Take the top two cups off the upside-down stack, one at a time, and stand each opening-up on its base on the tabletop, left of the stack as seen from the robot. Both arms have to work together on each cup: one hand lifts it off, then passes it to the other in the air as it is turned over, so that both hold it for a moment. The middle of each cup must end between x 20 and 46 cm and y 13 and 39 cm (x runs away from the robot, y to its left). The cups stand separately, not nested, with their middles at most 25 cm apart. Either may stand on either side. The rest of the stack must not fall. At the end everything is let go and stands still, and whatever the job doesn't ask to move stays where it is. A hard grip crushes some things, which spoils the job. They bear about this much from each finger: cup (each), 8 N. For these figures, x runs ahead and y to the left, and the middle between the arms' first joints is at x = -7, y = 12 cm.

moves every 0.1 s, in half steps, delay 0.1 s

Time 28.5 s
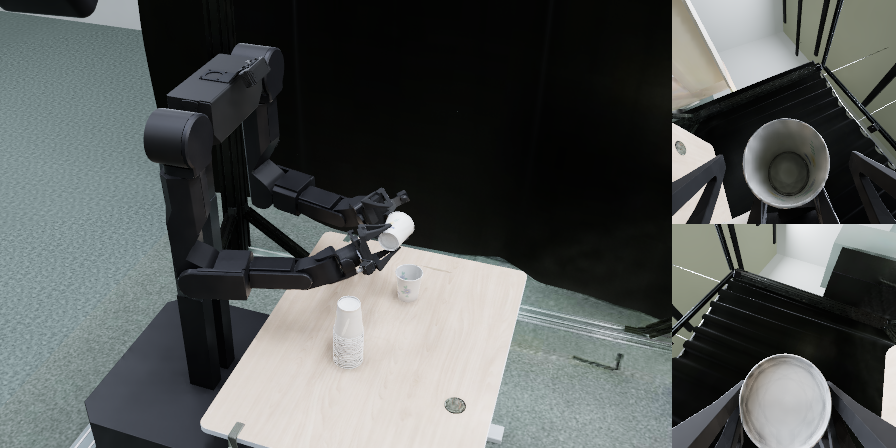C535 R536765623590469529537592484060e416787607 L539766638550466420458410513098e455787724

R505498496 L502498476
R508500499501500497500 L502498476e516500490
R506498500503500497500 L502498476e516500492
R506500500e509496478 L498502482
R506496500e508496476 L500506494
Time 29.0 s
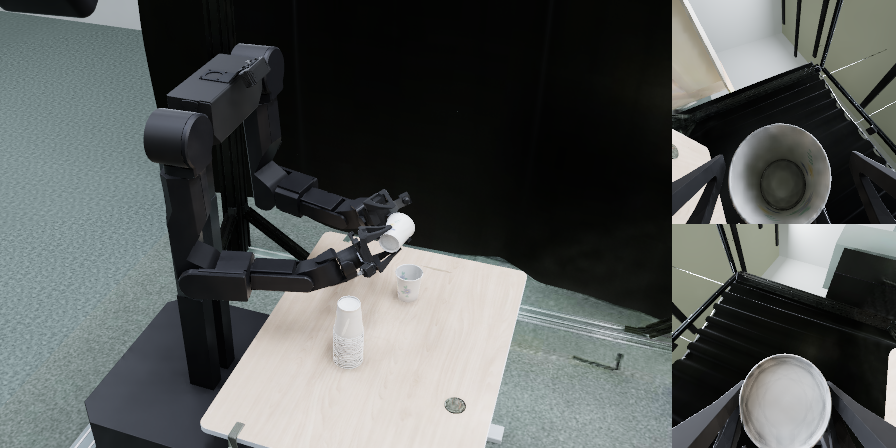C535 R536766623590467528538591486060e417787606 L540764634550465421459410514098e458787721

R503496501496496499500 L499508496
R501498491 L499508496
R502496493 L499508496
R502494493 L499508496
R502496495 L499506496
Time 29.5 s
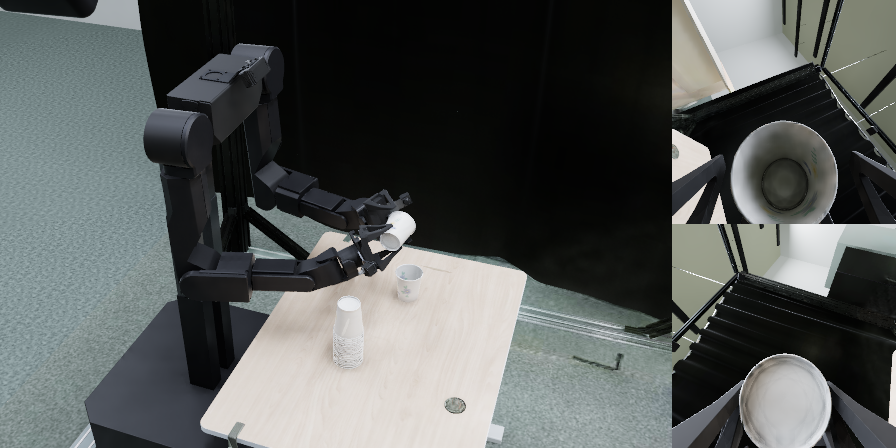C535 R537765624590466529539591487060e417787605 L540765634550465421459410514098e458787721

L497502497
hold
hold
hold
L500502500501500502479
L500502500501500502479
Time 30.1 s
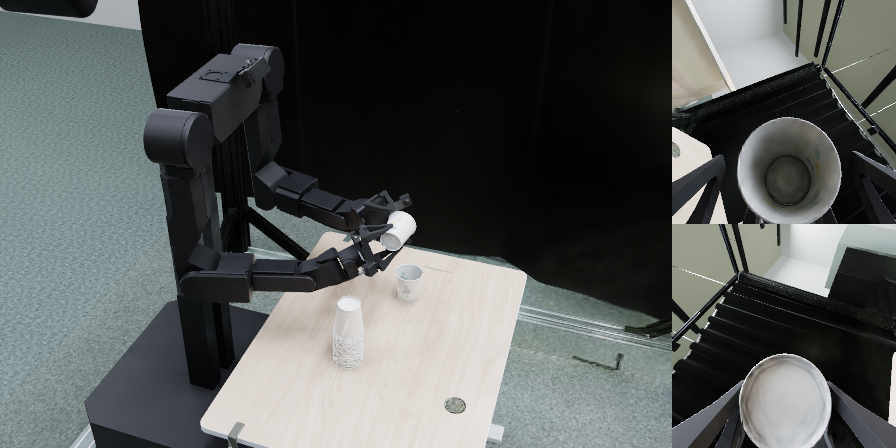C535 R537765623589466529539591486060e418787604 L540766633550466421460410514093e458787721

L498498501500500500488
hold
hold
hold
L500500500500500500495
L500500500500500500495
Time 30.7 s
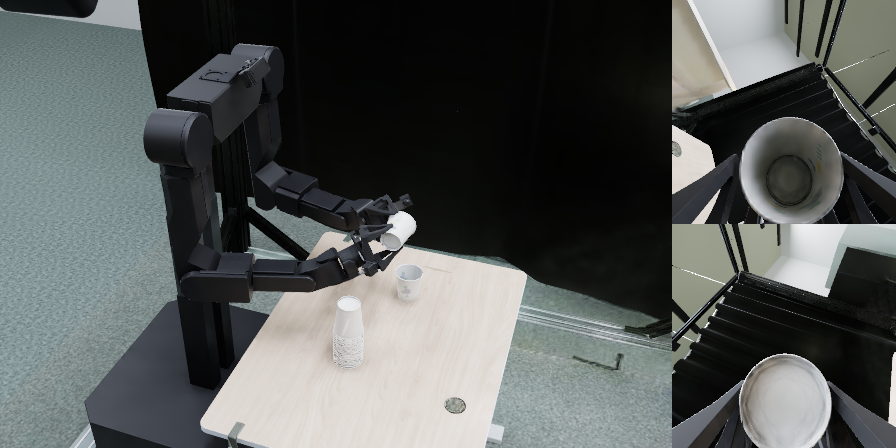C535 R537765623589466529539591486060e418787604 L541766633550466421460409513075e458787721

hold
hold
hold
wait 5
R501500502500500500526
R501500502500500500526
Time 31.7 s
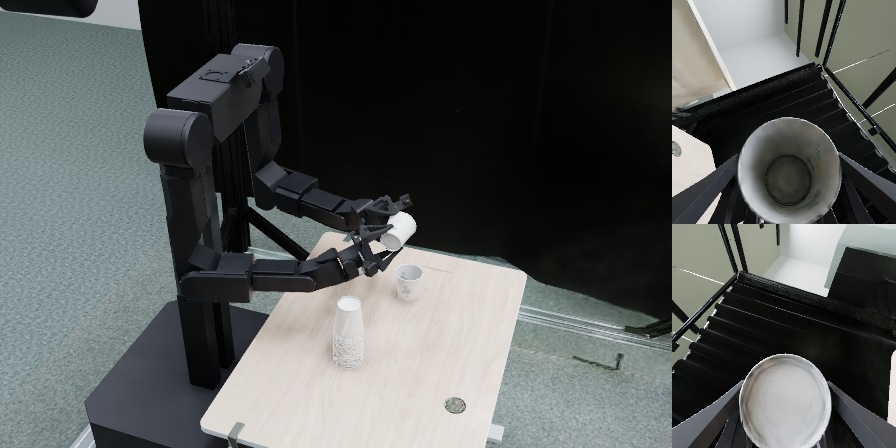C535 R537765623590466529539591486065e418787604 L541766633550466421460409513072e458787721

R498500501500500500516
R500500500
hold
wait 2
R476508492 L507500519
R452516483 L515500537
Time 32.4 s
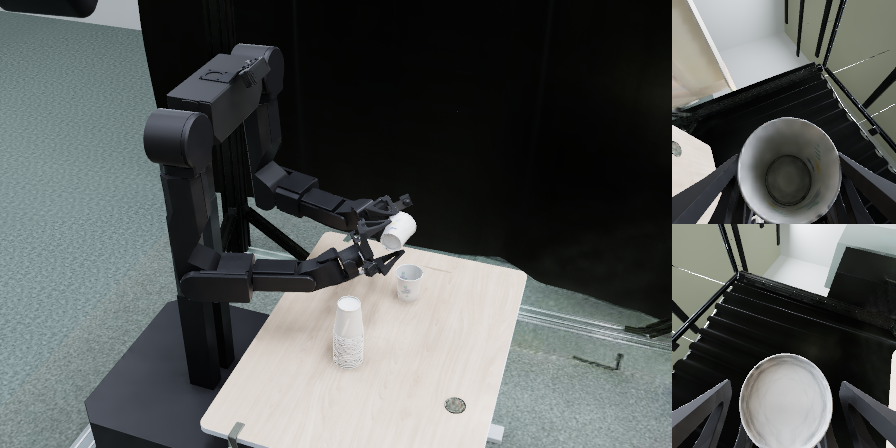C535 R537765623589466529539591486085e417787603 L541766633550466421460409514072e458787722

R432508471 L518504545508498497500
R426496465 L520510550515496495500
R431472461 L511508543517496494500
R440454462 L505516537523496494500
R446450462 L497524533531494491500
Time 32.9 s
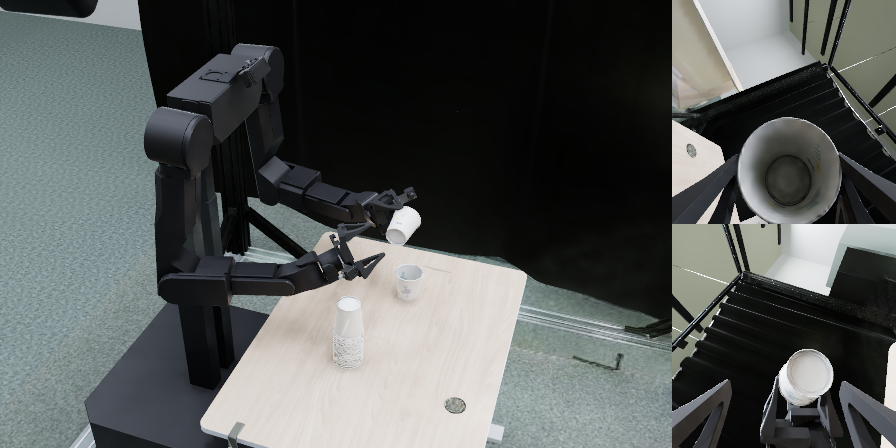C535 R524763618589466530539591487085e405786600 L544767641551471419459409507072e460786728

R458456472 L497520527525496493500
R476478487 L497518527525496493500
R489498498 L498524530535494490500
R492506496 L496528537537494491500
R492506496 L494528538537494491500
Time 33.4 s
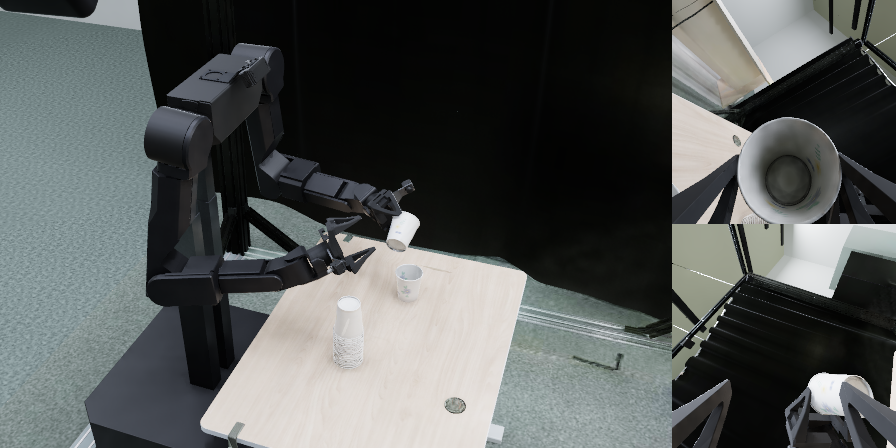C535 R519756614589465530540591486085e400785597 L544773646553490416454413481072e460784736

R492506496 L495524534536494489500
R492506496 L494524532537494491500
R492504496 L494526532537494491500
R497502497 L489524529537496491500
L489526527537496491500
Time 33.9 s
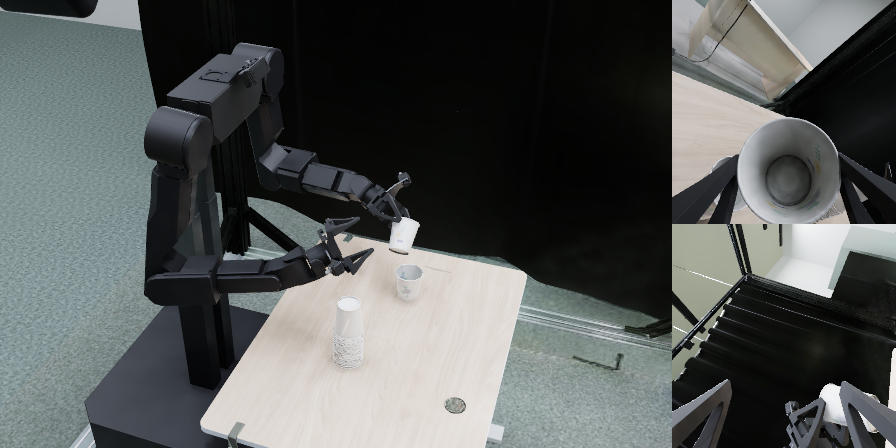C535 R518757613589466529539591486085e399785597 L545780654559513420450428451072e459781743

L491524529537496491500
L491526529537496491500
L491526529537496491500e493494515
L489528529538498493500e492494513
L490528527535496492500
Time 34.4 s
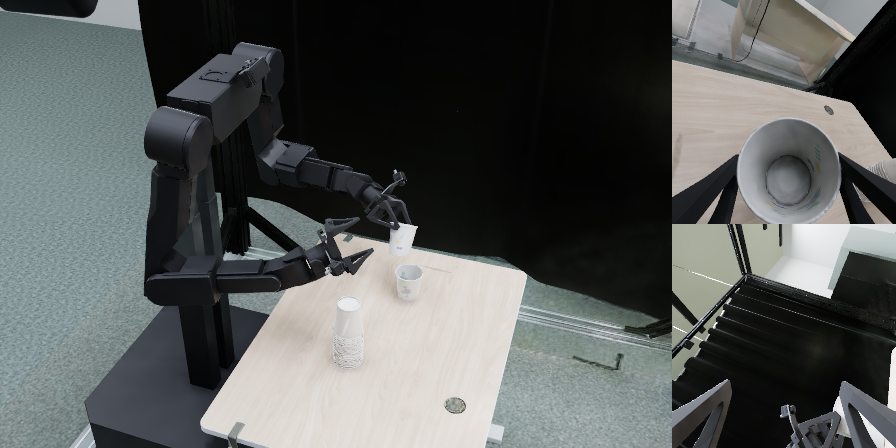C535 R518757613589466529539591486085e399785597 L545787661565534432449453428072e459779748

L493526528535496492500
L491530529536496494500
L492528531537496491500
L491530529538496493500
L490546527532496495500
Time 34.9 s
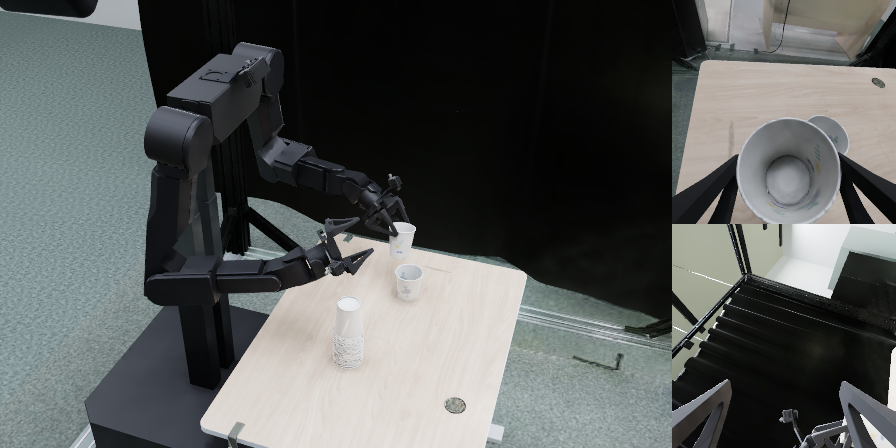C535 R518757613589466529539591486085e399785597 L545794668571548449451482415072e460779749

L492554520524498496500
L493562522523498498500
L494548519515498501500
L494540513509498501500
L495536510506498500500
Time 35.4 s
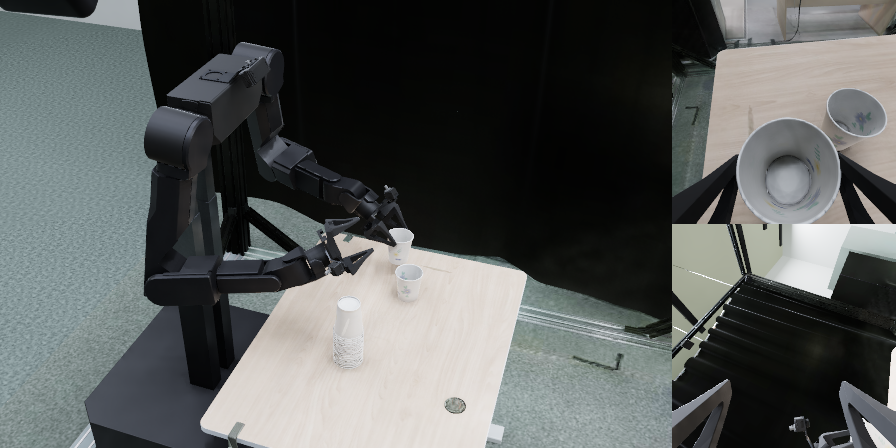C535 R518757613589466529539591486085e399785597 L544801670574552458452498412072e460778750

L493542509505500502500
L492538507
L494532506
L493528505
L491528503
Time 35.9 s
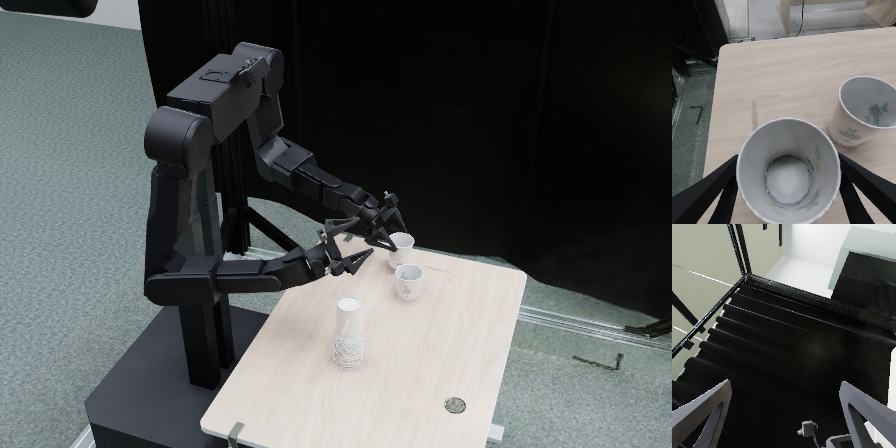C535 R518757613589466529539591486085e399785597 L545807672575552460453500412072e460778750

L491528503
L490528501
L490522501
L489516500
L489512498
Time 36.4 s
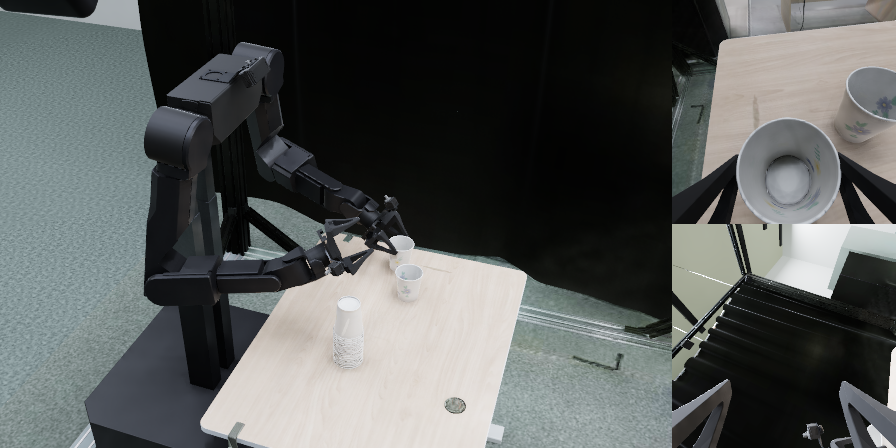C535 R518757613589466529539591486085e399785597 L545810672575553460453501412072e459778750

L489512498
L492510496
L497504497
hold
hold
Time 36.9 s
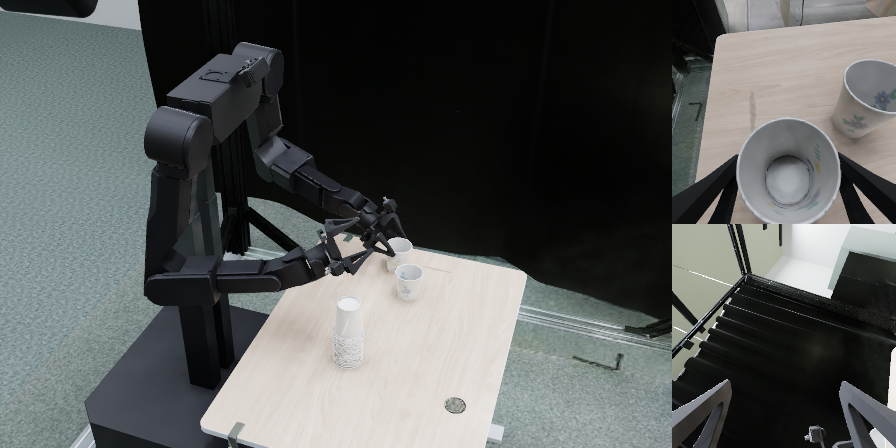C535 R518757613589466529539591486085e399785597 L544811672574554460453500412072e459779750

hold
L500500500502500499527
L500500500503500501527
L500500500500500500517
L502496499
hold
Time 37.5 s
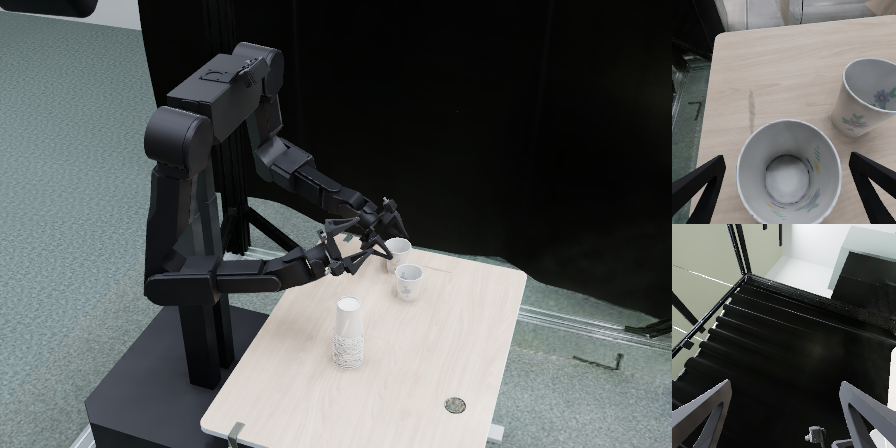C535 R518757613589466529539591486085e399785597 L544811672574554460452500412098e458779750

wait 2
L491482505
L481466511
L474436516
L474414518
L486394520502500493500
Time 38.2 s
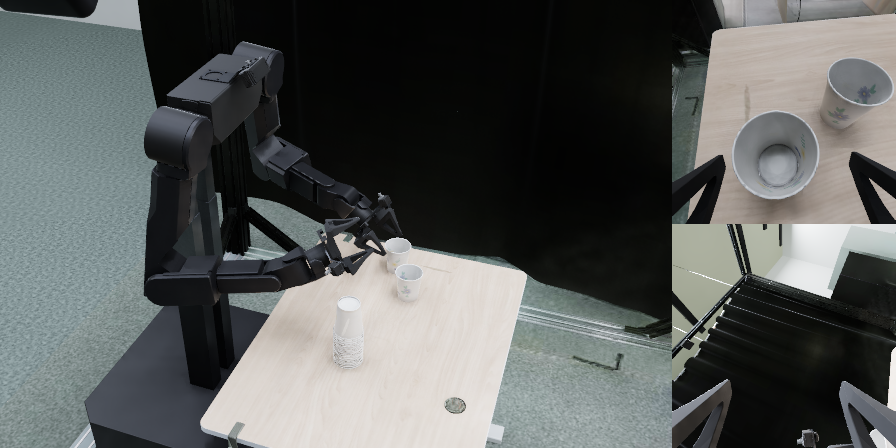C535 R518757613589466529539591486085e399785597 L538806672572556460452499412098e456778751

L493388517502500493500
L495398510497502492500
L500408511499500490500
L507442513500500494500
L508468506498502494500
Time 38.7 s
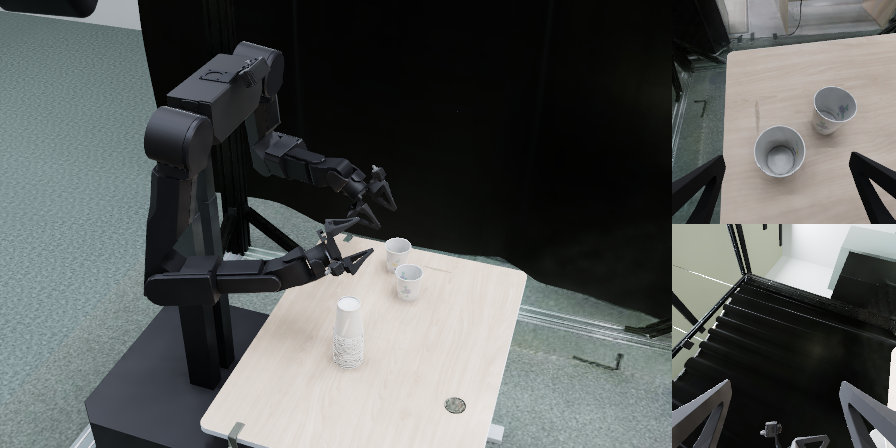C535 R518757613589466529539591486085e399785597 L534787674573556460453499412098e456777755

L512486509
L511488507
L511490507
L511490507
L510488505
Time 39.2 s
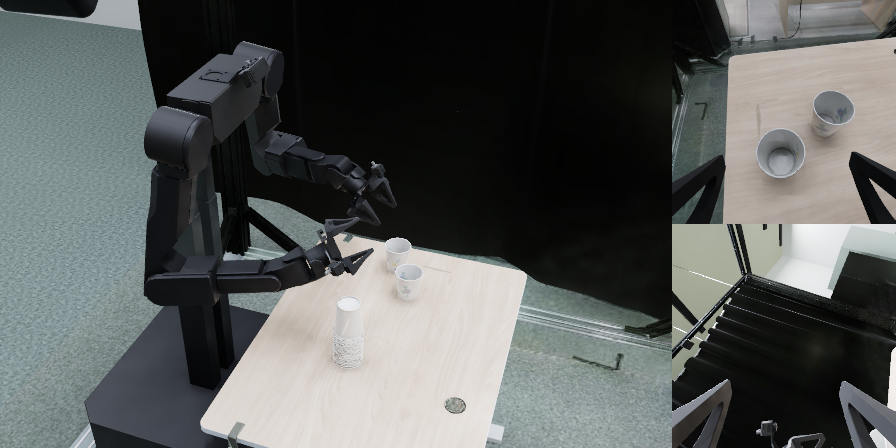C535 R518757613589466529539591486085e399785597 L535786675573556460452500412098e456776755

L507490502
L502494499
hold
hold
hold
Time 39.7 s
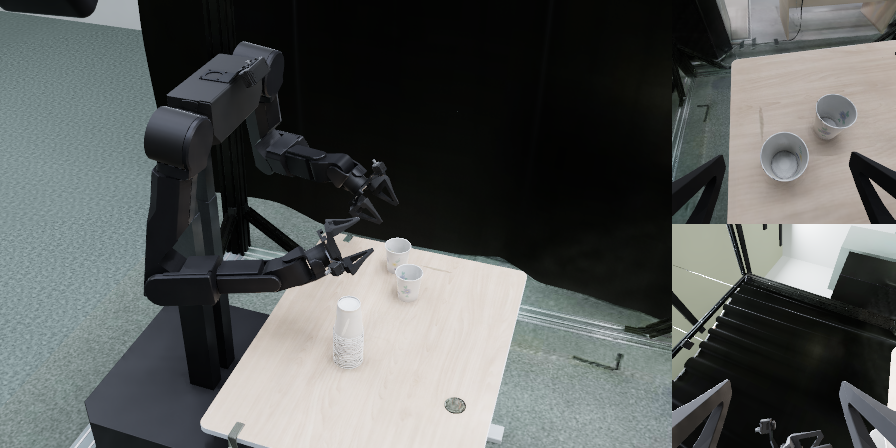C535 R518757613589466529539591486085e399785597 L536784676574555460452500412098e457776756

hold
hold
hold
hold
hold
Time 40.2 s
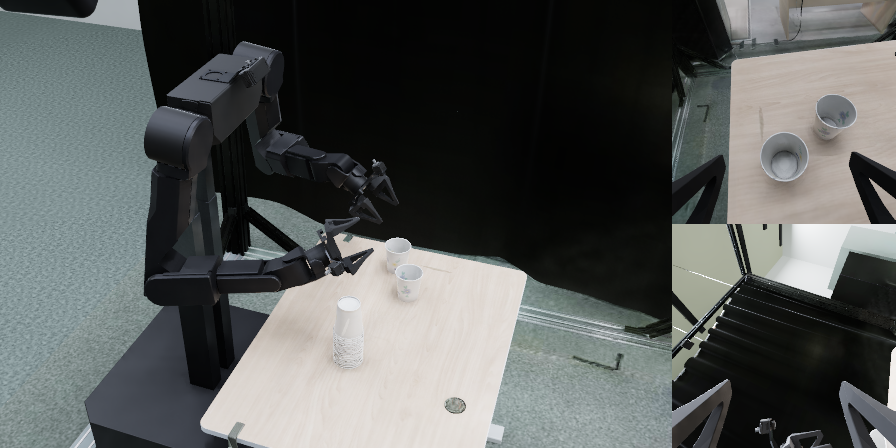C535 R518757613589466529539591486085e399785597 L536784675574555460452500412098e457776756

hold
hold
hold
hold
hold
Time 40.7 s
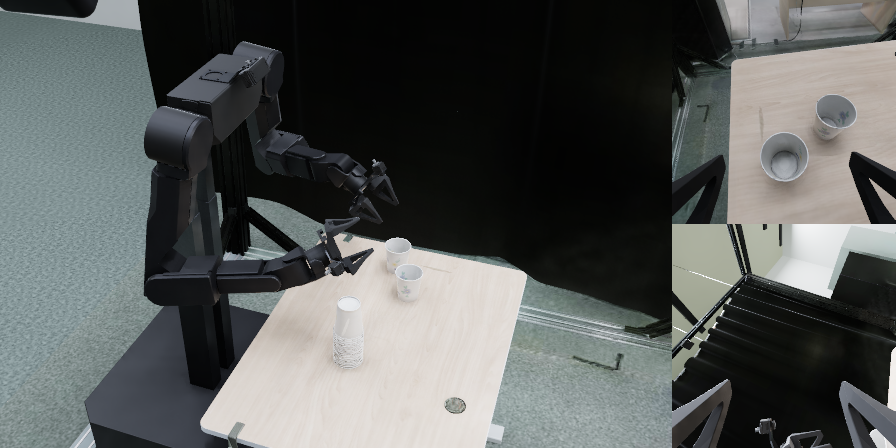C535 R518757613589466529539591486085e399785597 L536784675574555460452500412098e457776756

done
